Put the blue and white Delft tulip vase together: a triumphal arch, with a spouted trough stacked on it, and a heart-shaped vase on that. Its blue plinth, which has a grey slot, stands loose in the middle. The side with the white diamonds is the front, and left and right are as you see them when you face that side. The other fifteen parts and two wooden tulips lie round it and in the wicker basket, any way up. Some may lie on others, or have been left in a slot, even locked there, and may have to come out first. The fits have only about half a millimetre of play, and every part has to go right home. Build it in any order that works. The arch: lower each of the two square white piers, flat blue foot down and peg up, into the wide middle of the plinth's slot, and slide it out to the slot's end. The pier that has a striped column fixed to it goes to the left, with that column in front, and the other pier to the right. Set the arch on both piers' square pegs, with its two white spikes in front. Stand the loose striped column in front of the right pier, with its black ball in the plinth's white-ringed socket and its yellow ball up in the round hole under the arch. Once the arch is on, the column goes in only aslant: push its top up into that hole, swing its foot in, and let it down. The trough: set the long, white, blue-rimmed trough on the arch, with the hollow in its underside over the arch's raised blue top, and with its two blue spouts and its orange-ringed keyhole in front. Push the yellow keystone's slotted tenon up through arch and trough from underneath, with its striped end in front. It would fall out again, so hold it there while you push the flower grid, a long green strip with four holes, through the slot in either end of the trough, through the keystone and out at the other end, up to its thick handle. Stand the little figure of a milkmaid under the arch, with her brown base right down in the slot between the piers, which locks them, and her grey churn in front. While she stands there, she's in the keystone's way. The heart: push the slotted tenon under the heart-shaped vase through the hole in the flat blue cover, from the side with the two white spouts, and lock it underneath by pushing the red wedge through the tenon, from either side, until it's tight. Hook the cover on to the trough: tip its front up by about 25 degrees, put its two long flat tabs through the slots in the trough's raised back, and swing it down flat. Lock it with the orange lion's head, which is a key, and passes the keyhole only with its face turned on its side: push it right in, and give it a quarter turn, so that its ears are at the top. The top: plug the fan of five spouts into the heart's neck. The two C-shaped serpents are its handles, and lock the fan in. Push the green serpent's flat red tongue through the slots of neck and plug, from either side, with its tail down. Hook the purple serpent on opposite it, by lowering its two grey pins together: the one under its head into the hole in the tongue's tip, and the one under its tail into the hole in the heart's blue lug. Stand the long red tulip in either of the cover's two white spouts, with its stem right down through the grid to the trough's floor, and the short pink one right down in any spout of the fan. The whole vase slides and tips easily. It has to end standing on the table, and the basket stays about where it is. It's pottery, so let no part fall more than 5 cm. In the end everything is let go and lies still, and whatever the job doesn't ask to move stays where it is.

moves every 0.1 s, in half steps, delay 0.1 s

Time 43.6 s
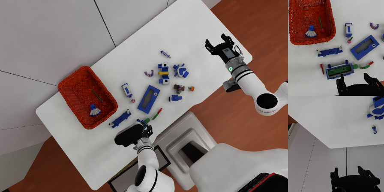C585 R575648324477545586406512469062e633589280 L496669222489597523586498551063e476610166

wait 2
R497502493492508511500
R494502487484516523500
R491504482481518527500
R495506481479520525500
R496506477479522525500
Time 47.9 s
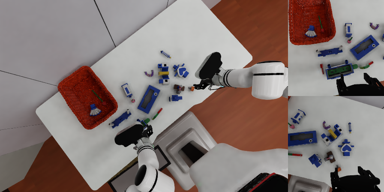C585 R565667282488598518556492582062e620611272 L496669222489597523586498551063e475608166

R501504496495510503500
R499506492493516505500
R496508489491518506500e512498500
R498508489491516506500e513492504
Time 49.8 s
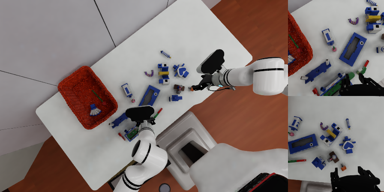C585 R564669279485598513568501573062e623610272 L501680237499597523600499508033e478609173

L526532545500536498500
L526532547502536498500
L525530543502532498500
L522526534500528498500
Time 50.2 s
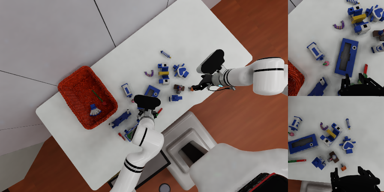C585 R564669279485598513568501573062e623610272 L506688247506597524597500477033e482609179

L519520528500522498500
L513510517500510498500
L512508512500510498500
L512512514500514498500
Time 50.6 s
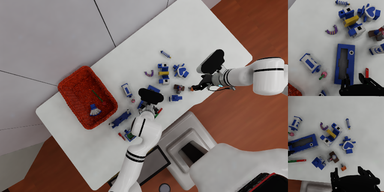C585 R564669279485598513568501573062e623610272 L507691251509597523594499467033e484610182

L514510515500512498500
L512508512502510498500
L512508512502508498500
L510510510500508500500
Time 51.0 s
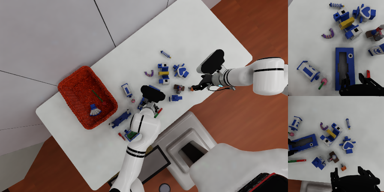C585 R564669279485598513568501573062e623610272 L508693254511597523591499459033e486610184

L512508510500510500500
L511504508500506498500
L508502503
L506500501
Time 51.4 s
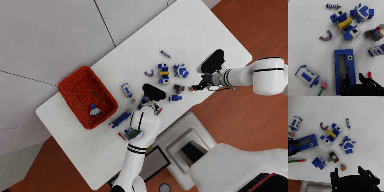C585 R564669279485598513568501573062e623610272 L509694255512597523589500455033e487610186

L506500501
L506500501
L506500501
L506500501
L506500501
L504498501
hold
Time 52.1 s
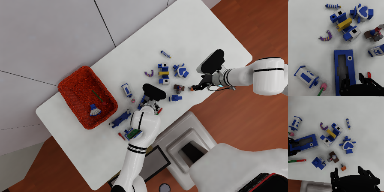C585 R564669279485598513568501573062e623610272 L510694256513597523589499455033e487610186

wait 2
L503514505
L505524507
L505526505500502502500
L503522505
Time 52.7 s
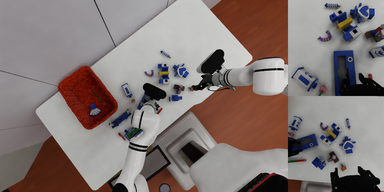C585 R564669279485598513568501573062e623610272 L510697257513596523589499455033e489611187

L504516503
L502514502
L502514502
L500516502
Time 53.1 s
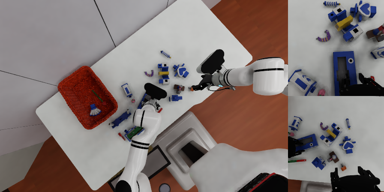C585 R564669279485598513568501573062e623610272 L511700257513596523589499454033e490612188

L502516502
L502512502
L500506500
hold
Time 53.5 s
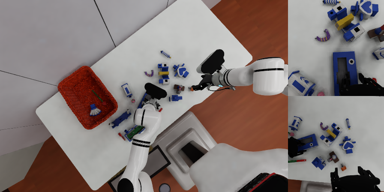C585 R564669279485598513568501573062e623610272 L512702258513597523589499454033e492613188

hold
hold
L498502500500500502467
L498502500500500502467
L500500500500500500478
